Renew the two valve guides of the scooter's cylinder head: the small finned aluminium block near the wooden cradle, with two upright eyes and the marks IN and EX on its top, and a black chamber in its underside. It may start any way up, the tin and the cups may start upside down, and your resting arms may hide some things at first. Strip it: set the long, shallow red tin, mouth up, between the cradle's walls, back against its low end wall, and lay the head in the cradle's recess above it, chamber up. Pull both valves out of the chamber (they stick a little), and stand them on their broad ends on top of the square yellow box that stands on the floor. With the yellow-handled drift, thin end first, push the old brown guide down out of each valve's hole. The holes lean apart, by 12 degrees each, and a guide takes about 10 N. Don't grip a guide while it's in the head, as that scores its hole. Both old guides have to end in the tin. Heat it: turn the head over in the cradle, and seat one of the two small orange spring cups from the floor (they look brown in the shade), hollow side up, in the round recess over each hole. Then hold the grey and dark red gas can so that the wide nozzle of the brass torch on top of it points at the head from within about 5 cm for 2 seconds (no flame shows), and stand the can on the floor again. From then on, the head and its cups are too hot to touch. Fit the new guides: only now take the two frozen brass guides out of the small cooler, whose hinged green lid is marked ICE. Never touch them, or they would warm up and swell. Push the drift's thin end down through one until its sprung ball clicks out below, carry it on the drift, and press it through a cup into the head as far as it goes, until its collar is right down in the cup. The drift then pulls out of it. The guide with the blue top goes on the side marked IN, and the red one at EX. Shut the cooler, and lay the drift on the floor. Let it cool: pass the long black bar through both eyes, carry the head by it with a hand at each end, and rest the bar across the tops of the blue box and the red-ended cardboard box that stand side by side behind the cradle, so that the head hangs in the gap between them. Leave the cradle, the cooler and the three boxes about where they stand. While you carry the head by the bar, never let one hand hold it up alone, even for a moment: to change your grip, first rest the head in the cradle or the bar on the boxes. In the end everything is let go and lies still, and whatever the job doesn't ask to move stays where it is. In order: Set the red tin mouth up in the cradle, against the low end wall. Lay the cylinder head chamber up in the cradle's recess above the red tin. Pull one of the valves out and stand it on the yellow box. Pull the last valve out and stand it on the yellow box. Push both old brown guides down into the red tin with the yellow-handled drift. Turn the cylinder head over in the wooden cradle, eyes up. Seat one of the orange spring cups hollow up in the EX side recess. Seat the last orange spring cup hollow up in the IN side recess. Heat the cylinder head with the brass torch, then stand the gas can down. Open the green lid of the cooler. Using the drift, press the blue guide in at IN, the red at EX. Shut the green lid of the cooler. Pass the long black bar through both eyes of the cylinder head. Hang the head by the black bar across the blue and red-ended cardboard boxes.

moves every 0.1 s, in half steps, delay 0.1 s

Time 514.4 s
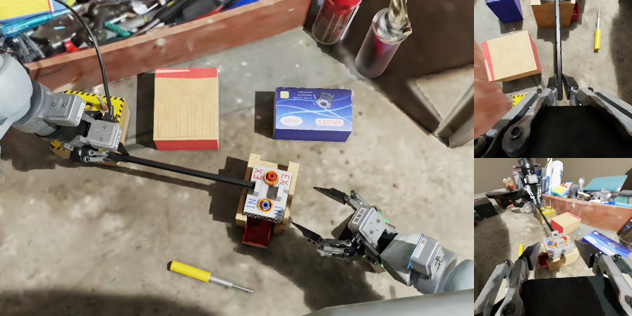C575 R527746295424543549554500584070e642665208 L451762319545589490480500402012e397654248

L506500499
hold
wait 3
L512502498
L523502495
L531502494
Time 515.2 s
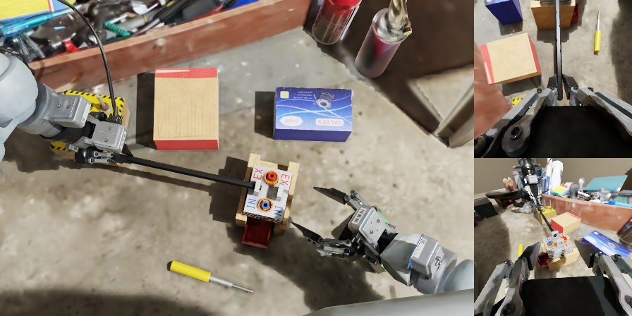C575 R527746295424543549554500584070e642665208 L454762318545589490480500402012e397654248

L531500494
L525500495
R500498500 L519498497
R500500500 L510500497
R500500500 L508500497
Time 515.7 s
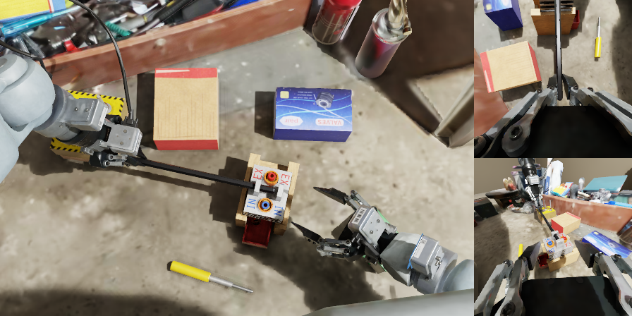C575 R527746295424543549554500584070e642665208 L459762317545589490479500402012e398655248

L508500497
L508500497
R500500500500498500500 L510500497
L514500498
R516504502496492487466 L533500493
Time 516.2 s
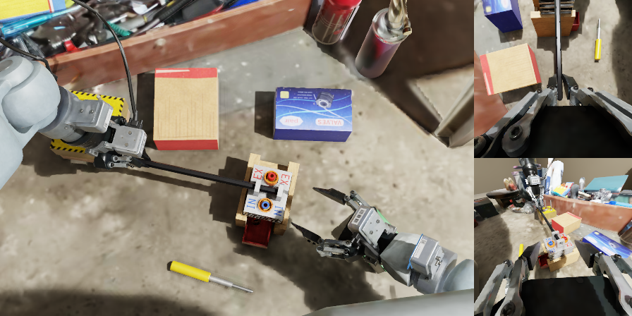C575 R527746295423543548553500585070e643664209 L461762316545589490479500402012e398655249

R530510504489484474466 L552500489
R537502513490480470475 L562500487
R534498517492480471493 L562498487
R535502513490480470500 L561498484
R533500513490480470500 L563500485
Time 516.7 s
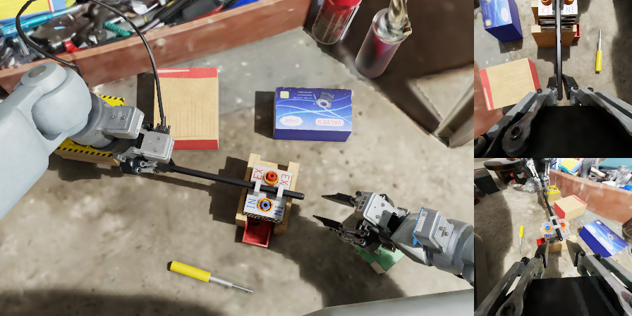C575 R536751295431566530539498592036e649659219 L475762314544589491480500402012e400658250

R518496513496488483500 L540500491
R513498508496488485500 L533500493
R520506499491486481500 L531500492
R521500509495488481500 L542498490
R509498507497492490500 L525498493
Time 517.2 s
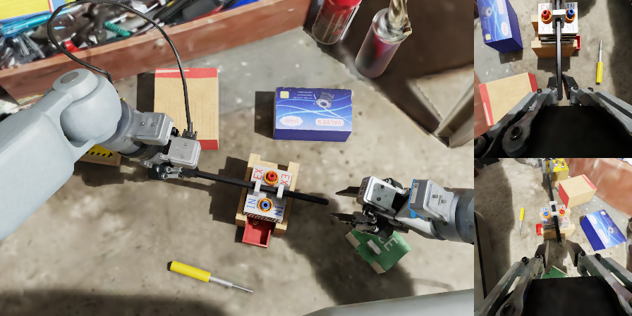C575 R542751297441578519529498596036e651657227 L484762312545589490480500402012e402660251

R508500503497494492500 L519500497
R512502502495494491500 L517500496
R510502503497494492500 L521500495
R510502503497494492500 L517500496e508512497
R510502499497494492500 L515500496
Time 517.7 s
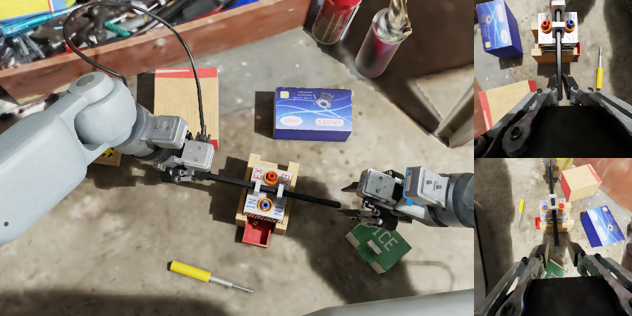C575 R544752297446583514524499597036e651658232 L488762311545589490479500402012e403662252

R510502503497494492500 L517498496
R510502501497494492500e502494529 L517498496
R506502503499496496500e505492523 L512498500
R504502501 L506498501
hold
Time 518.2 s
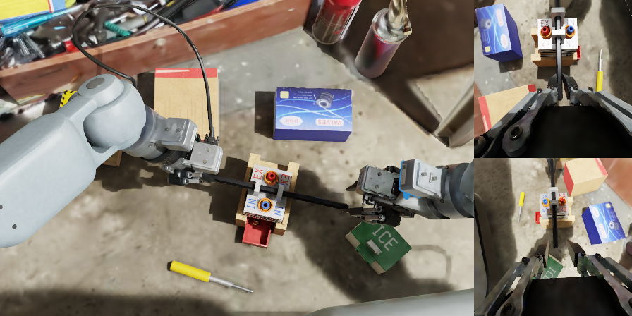C575 R546752298451586510520500598036e650658237 L492762310545589490479500402012e405663252

hold
hold
R492516499500502500500
R484530500
R482528497
R488524502
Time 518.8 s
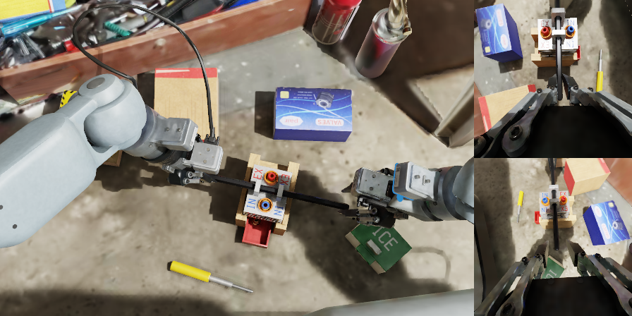C575 R545756298451586510520500598036e649660237 L492762310545589490479500402012e405663252

R489522505
R490520501
R490514501
R494508501
R492508503e498502512
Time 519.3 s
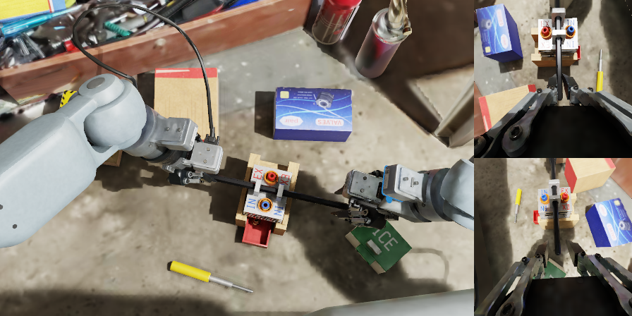C575 R543760298451586510521500598036e647664237 L492762310545589490479500402012e405663252

R492512503e496502514
R492514501
R494512501
R494504501500502500463
R498500502500502500463
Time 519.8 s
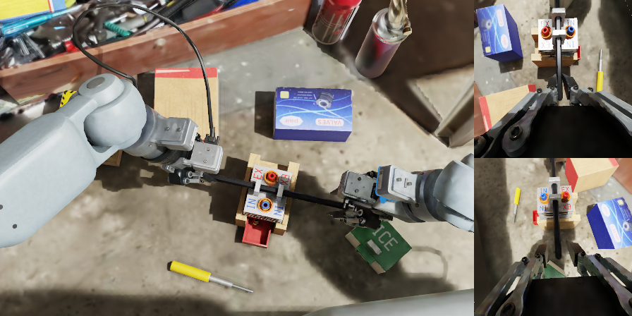C575 R541763298451586511521500598031e646665239 L492762310545589490479500402012e405663252

R496500499500500502475
R496500499500500502488
R496498499500500500488
R496498499500500500488
hold
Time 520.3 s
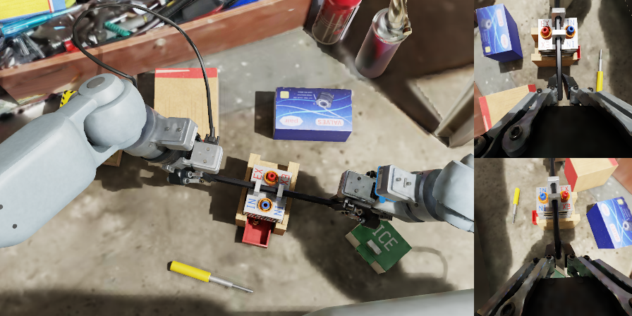C575 R541763298451587511521500598012e646665239 L492762310545589490479500402012e405663252

hold
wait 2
R498490500 L500490500
R498480500 L500480500
R500468500 L502470500
R500462502 L502464502
